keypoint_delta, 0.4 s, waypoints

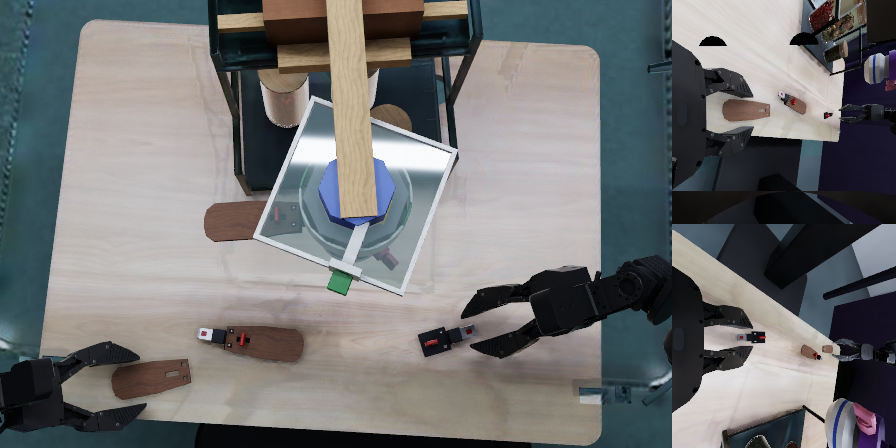R 193 1145 87, -63 75 -19, -29 0 96, 35. L -280 1180 15, 71 69 13, 19 0 -98, 60. Camera 1206, 0 98 20, 100 0 0

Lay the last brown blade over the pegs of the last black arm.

R500500500501500496499500504 L500509502500501506501501497
